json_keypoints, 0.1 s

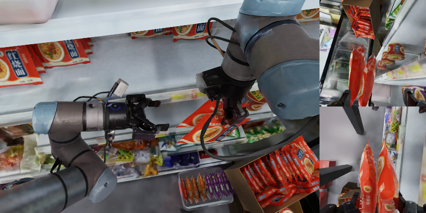R 348 -137 71, 0 -1 -100, 95 31 0, 62. L 341 22 56, 26 -91 -33, 94 32 -13, 87. Camera 73 1 511, 54 7 -84, 6 -100 -4
{"right": {"points": [347.7, -136.7, 190.8, 309.1, -150.1, 70.7, 387.2, -124.5, 70.9]}, "left": {"points": [309.6, 131.2, 95.2, 391.6, 39.5, 48.7, 290.8, 5.1, 63.1]}}

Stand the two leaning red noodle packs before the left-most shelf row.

{"right": {"points": [345.5, -102.8, 220.7, 324.5, -107.2, 100.7, 366.5, -98.3, 100.7]}, "left": {"points": [297.6, 148.1, 86.9, 374.7, 45.4, 58.8, 269.7, 22.6, 59.2]}}
